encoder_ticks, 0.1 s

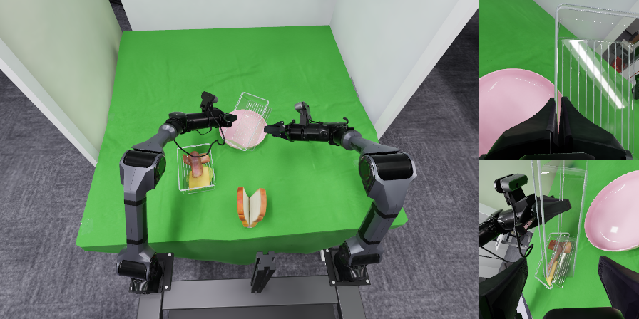R joints 3 108 -63 -91 -55 112, 415 -104 196, 38 85 -36, 37 -49 -79, 75. L joints -11 132 -96 94 -48 -97, 520 23 156, 39 -84 -38, -73 -53 44, 4. Camera -140 28 933, 52 -2 -86, -5 -100 -1
2085,3275,1328,1008,1418,3322,75,1920,3546,953,3112,1496,939,4

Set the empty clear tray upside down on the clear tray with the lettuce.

2141,3295,1298,1046,1484,3330,75,1920,3546,953,3112,1496,939,2
